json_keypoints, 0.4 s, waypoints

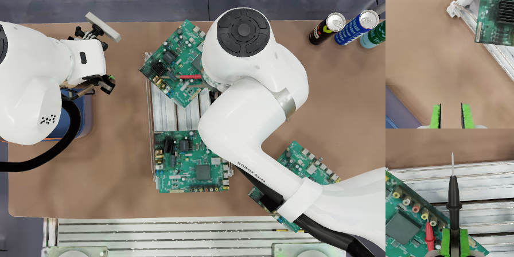R 592 -55 158, 0 3 -100, -100 2 0, 11. L 613 218 156, 11 -15 -98, -59 -81 6, 19. Camera 455 0 846, 4 -1 -100, -1 -100 1
{"right": {"points": [591.5, -58.2, 277.6, 606.9, -55.0, 157.6, 576.4, -54.4, 157.6]}, "left": {"points": [599.9, 236.2, 273.6, 601.3, 202.3, 156.9, 624.3, 233.7, 154.5]}}

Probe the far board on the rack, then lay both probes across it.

{"right": {"points": [593.4, -10.3, 271.6, 603.6, -7.9, 151.6, 583.5, -7.4, 151.6]}, "left": {"points": [583.6, 311.5, 267.5, 601.2, 274.1, 152.7, 612.6, 316.0, 149.1]}}
